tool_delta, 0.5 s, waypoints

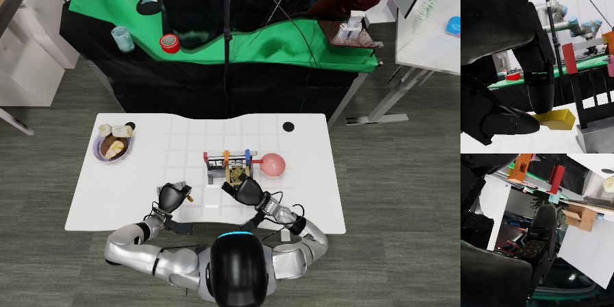R -7 838 259, -44 71 54, -81 -57 9, 50, tips -9 57 129, -3 119 127, -44 50 62. L -189 921 255, 20 88 44, -68 45 -59, 7, tips -13 -81 123, -11 -97 122, -52 -47 58. Camera 1077, -2 91 42, 100 2 0

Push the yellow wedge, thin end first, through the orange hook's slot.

R538543496476519488488t500504500i501496500 L516455444520510492493i500500500
